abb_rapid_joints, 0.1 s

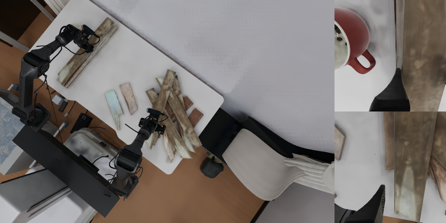R joints 10 118 -58 -1 33 -5, 325 -244 107, -1 -1 -100, 31 -95 1, 99. L joints 8 143 -107 3 58 7, 471 365 95, -1 2 -100, -4 -100 -2, 61. Camera 356 -325 1443, 7 5 -100, 59 -81 0
T_ROB_R: MoveAbsJ [9.9,118.3,-58.3,-1.0,33.4,-5.5], vmax, fine, tool0;
T_ROB_R: g_MoveTo 99.2;
T_ROB_L: MoveAbsJ [7.9,142.7,-107.5,2.7,58.1,7.0], vmax, fine, tool0;
T_ROB_L: g_MoveTo 60.6;

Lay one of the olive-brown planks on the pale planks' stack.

T_ROB_R: MoveAbsJ [10.5,120.6,-57.9,-2.3,30.3,-3.7], vmax, fine, tool0;
T_ROB_R: g_MoveTo 88.2;
T_ROB_L: MoveAbsJ [8.0,144.0,-107.0,2.8,56.1,6.6], vmax, fine, tool0;
T_ROB_L: g_MoveTo 20.4;
